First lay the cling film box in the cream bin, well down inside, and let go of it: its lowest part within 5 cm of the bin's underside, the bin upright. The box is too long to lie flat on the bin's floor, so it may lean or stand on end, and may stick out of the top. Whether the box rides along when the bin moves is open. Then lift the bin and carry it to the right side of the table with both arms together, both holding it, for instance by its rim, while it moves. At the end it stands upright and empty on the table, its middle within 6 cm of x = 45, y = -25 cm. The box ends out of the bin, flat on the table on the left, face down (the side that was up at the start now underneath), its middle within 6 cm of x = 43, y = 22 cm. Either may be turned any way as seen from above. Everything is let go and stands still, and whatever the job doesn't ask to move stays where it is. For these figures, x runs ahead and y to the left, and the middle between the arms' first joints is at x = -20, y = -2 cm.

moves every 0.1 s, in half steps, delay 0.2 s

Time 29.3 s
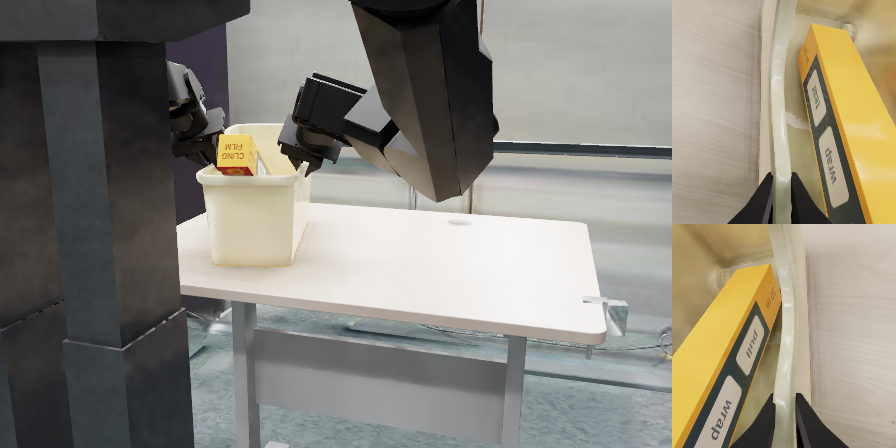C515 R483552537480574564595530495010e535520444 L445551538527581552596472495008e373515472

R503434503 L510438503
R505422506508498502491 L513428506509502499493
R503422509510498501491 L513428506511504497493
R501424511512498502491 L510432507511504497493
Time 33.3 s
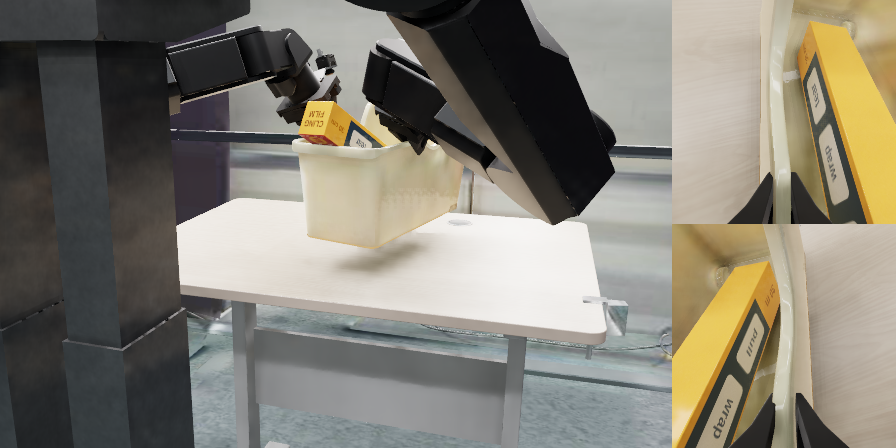C515 R531538511516573566578532446010e562522426 L500537532551580532578472444008e406508485

R556518467498522501491 L576514492495518503493
R537514476496514501491 L553514491495512503493
R538512478498514499491 L555514492496512501493e551500497
R547514477499518498491e505518476 L561516492498516501493e558498495
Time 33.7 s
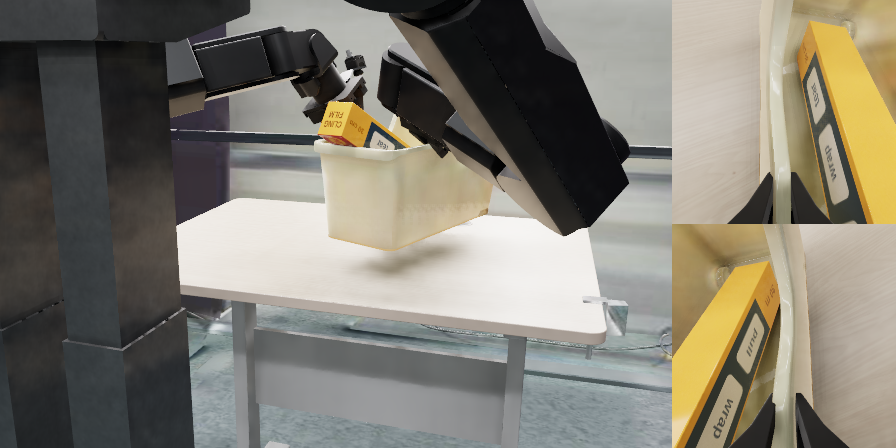C515 R540539506523574563571532437010e564524422 L511537530553581525572472436008e416506486

R557518471499520498491e507522471 L578518490498518501493
R535520481498512501491 L551518491497510503493
R533528481496512501491 L547528491495510503493
R540536479496516499491 L557534492497514503493
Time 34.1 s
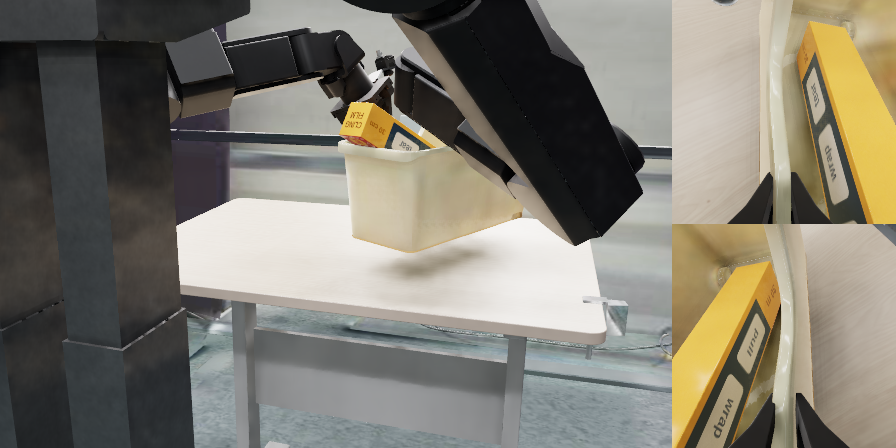C515 R549539502530573561564532430010e566526418 L523537529556580519564472428008e426504486

R545538476496518499491e492534472 L559536491494512505493
R540546479496514499491e480546471 L555546490495510503493
R534560483496514501491 L546554493495510503493
R521564487493512502491 L529562494494506506493
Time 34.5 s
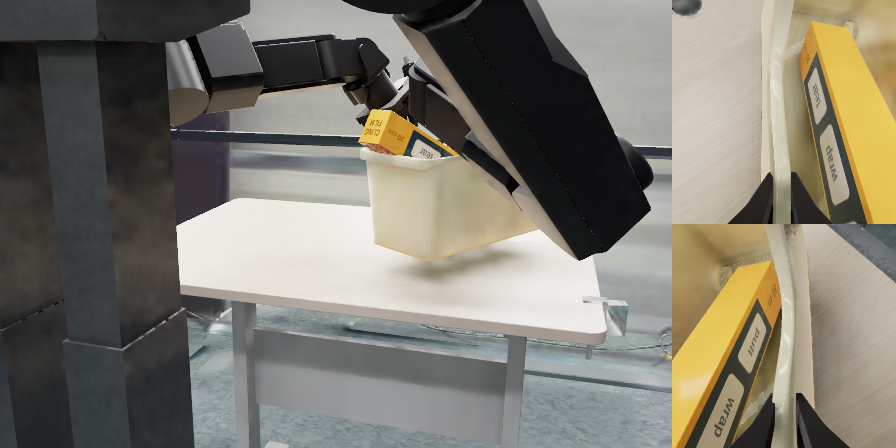C515 R557541499536572559558532425010e566529414 L534540529559580514556473422008e436502485

R514558490493508502491 L518556495494502506493
R508542494496504501491e465540485 L509538497
R502534494e464538487 L503528497
R495528496495502503537 L497520497497498503539
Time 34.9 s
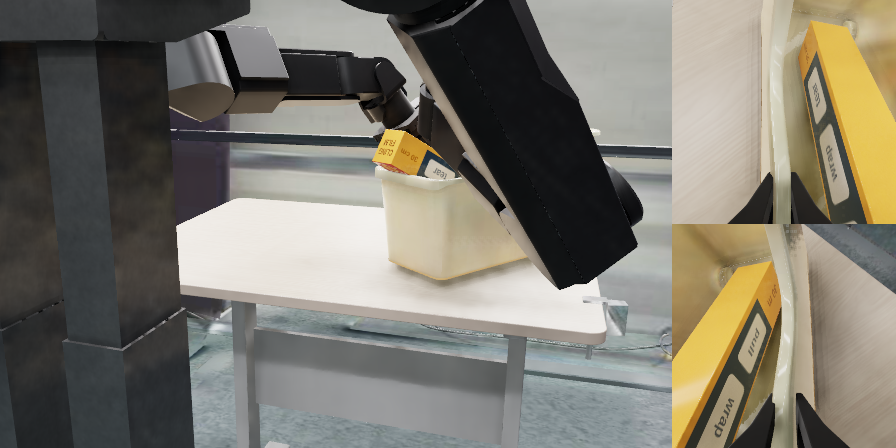C515 R561549497539573556553532422010e563536410 L540548528559580511553472420008e445500482

R497522497496502501537 L495518496498498501539
R497520495494500498529 L499514496498500501531
R490538491489500501509 L497516495498500501510
R488542490489498501500 L497516495
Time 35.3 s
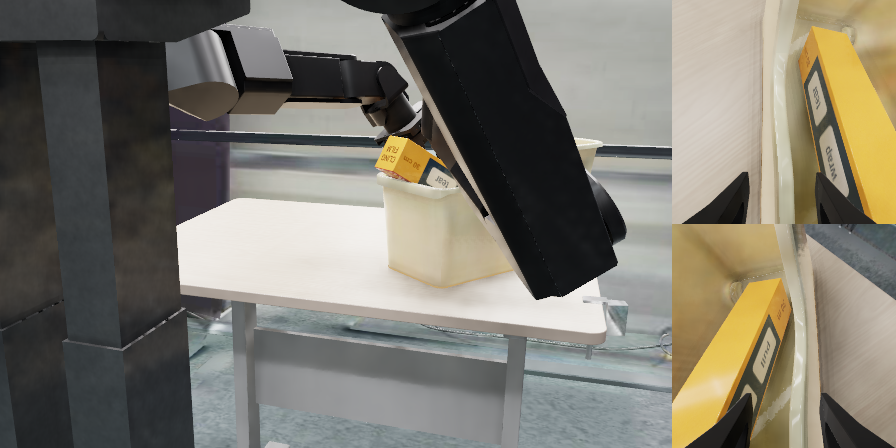C515 R563547498540571558552534422041e560539409 L540549528558581511553473420040e447500482

R491542489489498501500 L496516493
R488536490492500500500 L497512495
R490512484492500500500 L491496495
R492488479494500500500 L484478497
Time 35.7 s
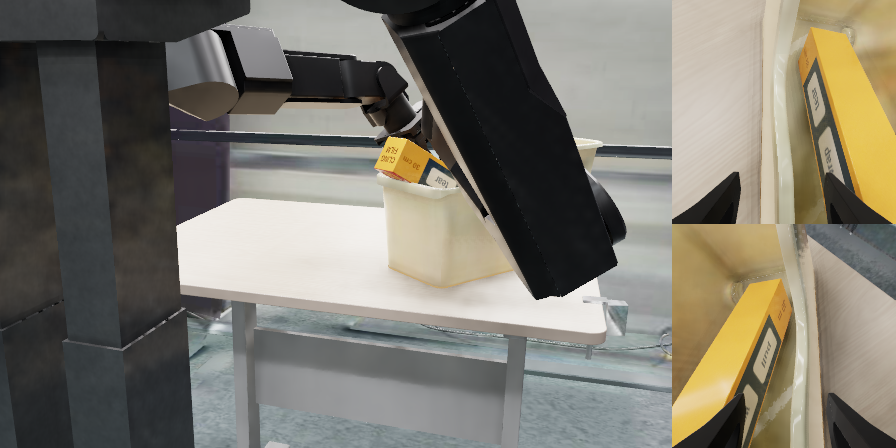C515 R562548498540571558553534422045e560539409 L540549528558581511553472420046e446500482

R507450469499496498506 L477444493501502502500
R525416460504492495506e563454479 L468424494503502503500
R538420451507486492518e563468452 L474414482507506504500
R535448446507482498515 L483410472508508507500
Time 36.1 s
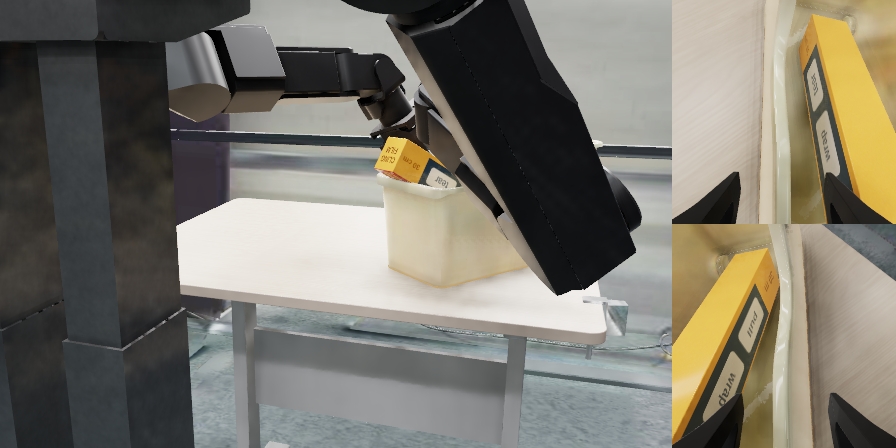C515 R560547492537576553553530421048e564536408 L536546526554583509555473421046e443500483

R539464447504486499509 L493420469508510507500
R547474441502486499518 L495440456511508512513
R547476443504480499518 L487458446511506518513
R551480442504486499510 L492464445510510516508
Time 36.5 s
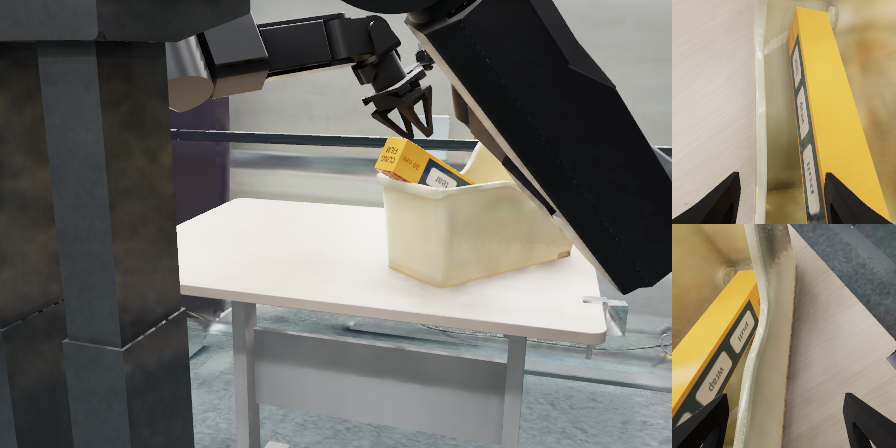C515 R565538484531575559563530429067e574532397 L532533521549587509555477419048e437497486

R544482453502494499510e540470431 L499470449510510514521
R525482472504494499510e537464455 L497480461511506512520e502462507
R524480476502494492506 L499488462508506509512e502460507
R514486481501494496500 L494488471509506511500
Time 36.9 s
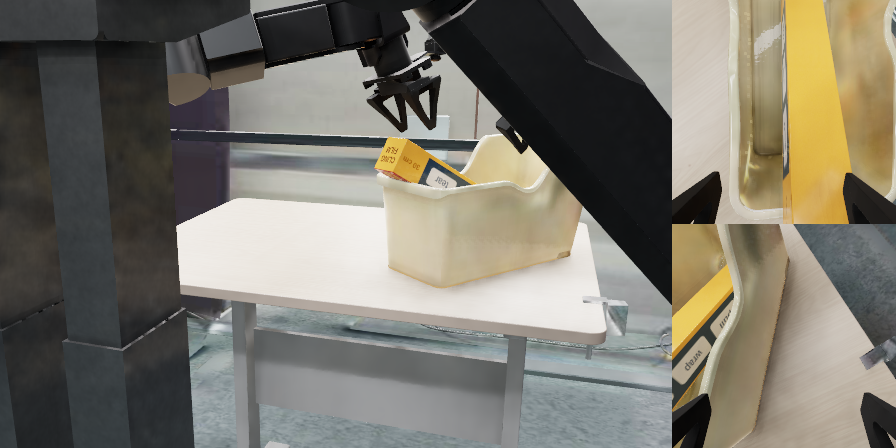C515 R572537475523575562569532435086e579530384 L531530510539592510554486417072e437494486

R513492485 L493488483506502506500
R514492488 L496492486505502504512
R509490492e514482488 L498494487505504504512e501464504
R506492495e516480490 L497494489505502506508e503456505
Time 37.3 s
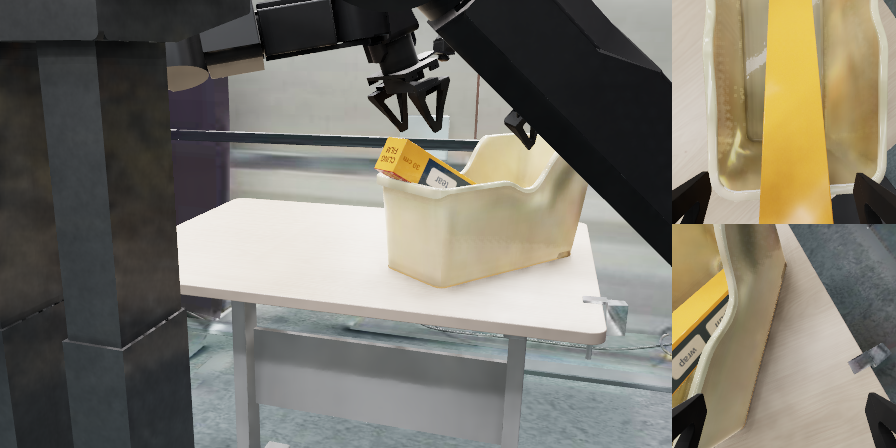C515 R574536473522574563572531438089e582527379 L531530504534594511553491415080e438489487

R506492495 L493488496508502507500
R502488499 L496490493505502504500
R502490499 L498498487503502503500
R502492499 L500494492e501474502
